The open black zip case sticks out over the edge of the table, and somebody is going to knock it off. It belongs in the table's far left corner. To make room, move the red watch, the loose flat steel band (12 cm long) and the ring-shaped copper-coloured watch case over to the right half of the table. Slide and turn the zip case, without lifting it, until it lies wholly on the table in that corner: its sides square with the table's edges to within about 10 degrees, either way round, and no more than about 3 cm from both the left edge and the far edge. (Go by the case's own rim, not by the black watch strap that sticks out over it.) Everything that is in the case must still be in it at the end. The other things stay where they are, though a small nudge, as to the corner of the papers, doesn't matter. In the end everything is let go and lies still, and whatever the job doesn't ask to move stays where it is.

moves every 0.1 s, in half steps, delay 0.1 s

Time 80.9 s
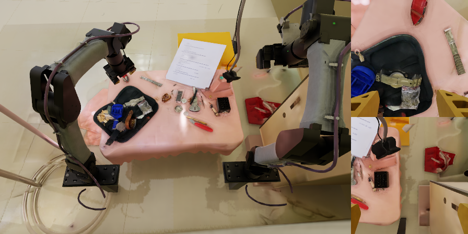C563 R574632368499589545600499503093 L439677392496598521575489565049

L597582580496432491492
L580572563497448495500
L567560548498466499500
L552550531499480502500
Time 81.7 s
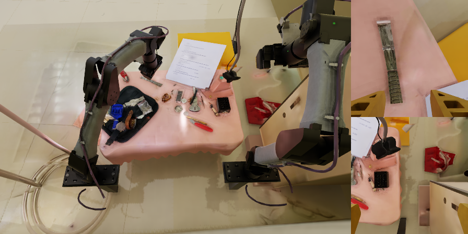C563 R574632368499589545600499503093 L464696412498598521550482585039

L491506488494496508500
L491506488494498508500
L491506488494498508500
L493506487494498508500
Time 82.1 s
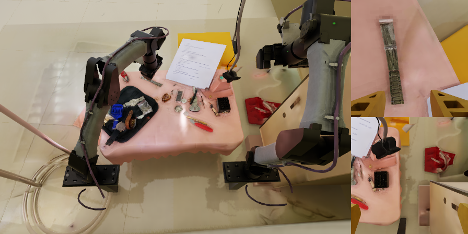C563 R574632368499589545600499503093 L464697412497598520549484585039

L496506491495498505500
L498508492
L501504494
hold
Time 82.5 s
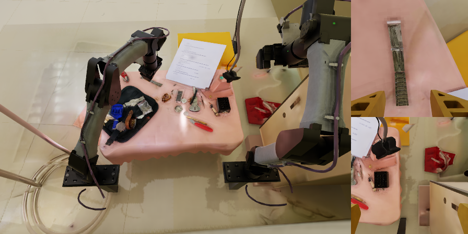C563 R574632368499589545600499503093 L463698411494598518549487586039

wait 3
L498506500498498500500
L494512499
L494514499498496500500
L491516498498494500500
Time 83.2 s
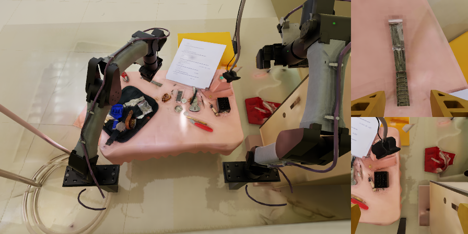C563 R574632368499589545600499503093 L463698410494598517549488587039

L489522498496492501500
L489524496497492503500
L489528496497494503500
L487530499497494503500
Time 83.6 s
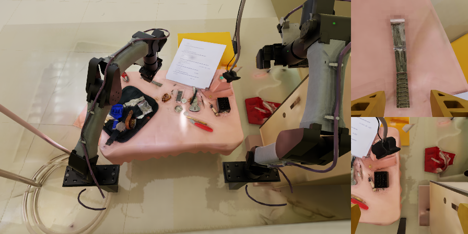C563 R574632368499589545600499503093 L463699410493598517547488588039

L489528498
L489532498
L491534498
L492530502
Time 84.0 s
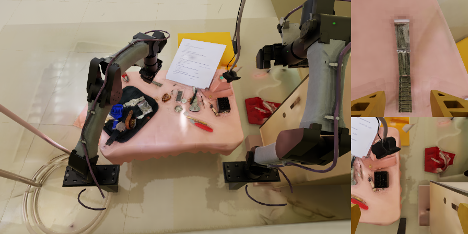C563 R574632368499589545600499503093 L462701409492598515545490589039

L495528505
L496530507
L493532506
L495536505
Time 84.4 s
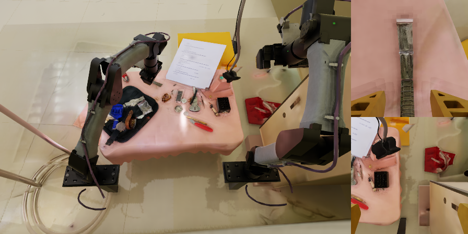C563 R574632368499589545600499503093 L462703409491599515545491589039

L495536505
L496536507
L495534505
L495534505
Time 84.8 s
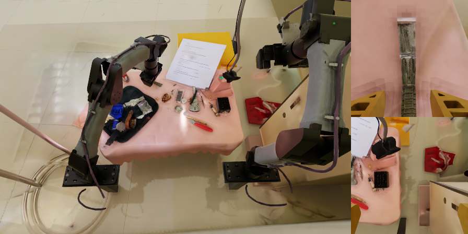C563 R574632368499589545600499503093 L462707409491599514545491589039

L495534505
L495534505
L495534505
L500500500
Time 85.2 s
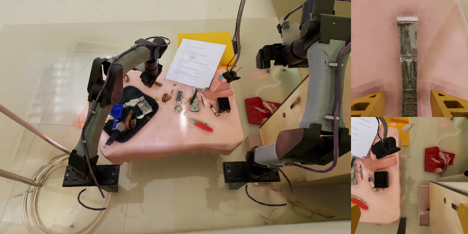C563 R574632368499589545600499503093 L462708409491599514545491589039

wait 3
L500502502
L500506502
L500506502500502500495
L500506502500502500495
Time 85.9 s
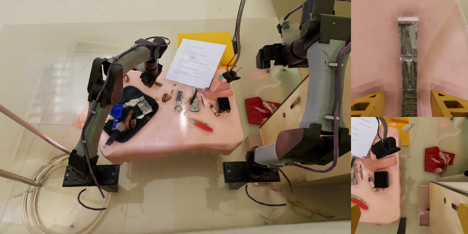C563 R574632368499589545600499503093 L462708409491599515545491589038

L500504502500502500492
L500504502500502500492
L500506502500502500492
L500504502500502500492
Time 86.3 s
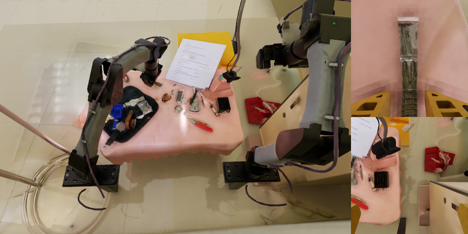C563 R574632368499589545600499503093 L462708409491599515545491589027

L500504502500502500492
L500504502500502500492
L500502502502500500492
L500502502502500500493
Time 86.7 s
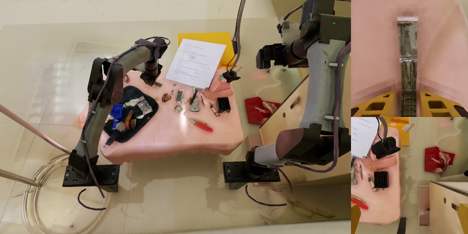C563 R574632368499589545600499503093 L462708409491599514545491589018

L500502502500500500495
L500504498500500500495
L500502498498500500506
hold
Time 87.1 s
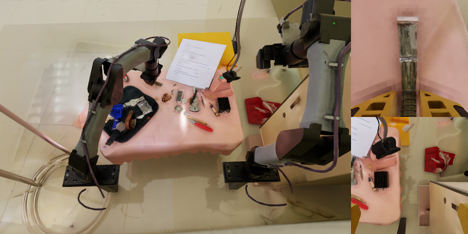C563 R574632368499589545600499503093 L462708410491598515545490589017

hold
hold
hold
hold
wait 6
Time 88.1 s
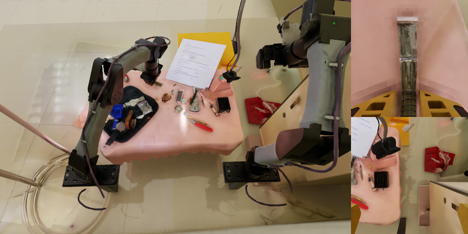C563 R574632368499589545600499503093 L462708410491598515545490589017

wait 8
L497478497
L497452495
L498424492502502500500
L500398492505504497500
L516378470513514493500
L529354450520524489500
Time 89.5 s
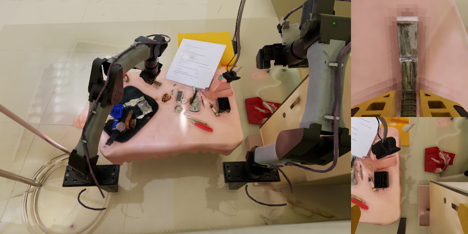C563 R574632368499589545600499503093 L462705408490599512546493589017

L555364409518544490500
L581386389518560488500
L595424377512572489500
L596454373508574490500
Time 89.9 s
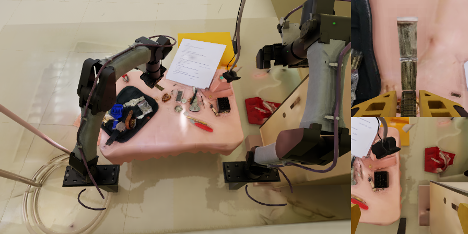C563 R574632368499589545600499503093 L469694392492599515564494576017

L594464375506574488500
L592458374507574486500
L594450375508574482500
L596448373510576479500
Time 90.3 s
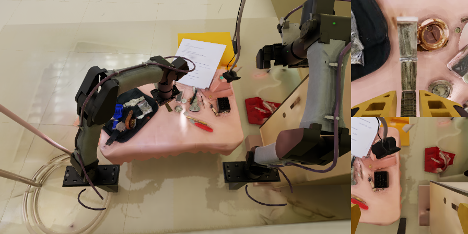C563 R574632368499589545600499503093 L482696369495599512589499546017

L588464385510568479500
L580482395508560480500
L558508433508538480500
L541524466507518478500
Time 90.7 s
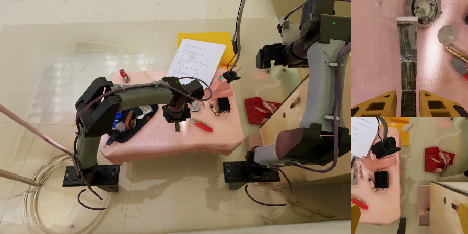C563 R574632368499589545600499503093 L493697350499599512599499514017

L529522493507506478500
L526518506508500480500
L525510511506500480500
L521512510504500483500
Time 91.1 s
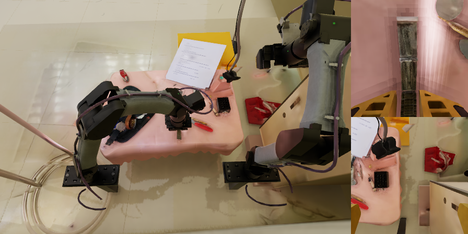C563 R574632368499589545600499503093 L495705344503599513600496505017

L516512507503500487500
L513510505501500487500
L513502505501500487500
L511494504501500487500
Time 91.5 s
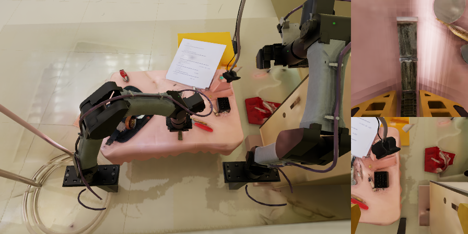C563 R574632368499589545600499503093 L496708345504599513600495505017

L511494502502500489500
L511494502502500489500
L511494502502498489500
L509492502502498489500
L509492502502498489500
L509494502502498489500
L509480502502498489520
L509468502502500489520
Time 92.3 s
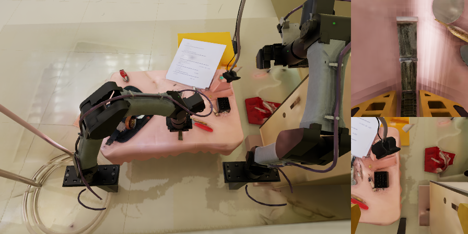C563 R574632368499589545600499503093 L496708345505599514600495505017

L504444499502500491512
L495424495
L493424497
L500426502503498493500
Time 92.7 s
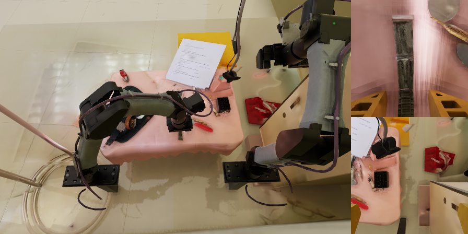C563 R574632368499589545600499503093 L497708345506599513600494505036

L496394517504504489500
L486362528504508491500
L461348552506520490507
L438348570504528493507
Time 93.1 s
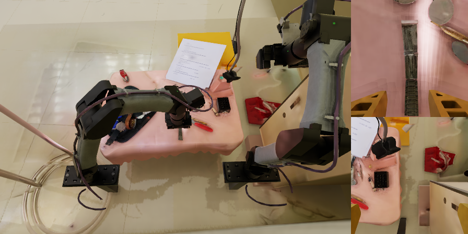C563 R574632368499589545600499503093 L495703345504599512600496503036

L407392585503542497511
L390432593500554502508
L382458595500562502512
L386464594500568502508
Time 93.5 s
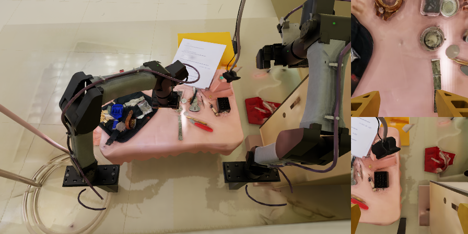C563 R574632368499589545600499503093 L481689364506599512599496488052

L392466593502572500511
L399468595504576499507
L405474602503576497511
L403484603502576500508
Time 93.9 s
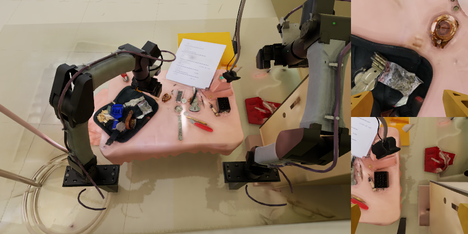C563 R574632368499589545600499503093 L461688381506599510592498461065

L402488599500574500511
L399484597500574500507
L403484594500572498510
L404488590500570498507
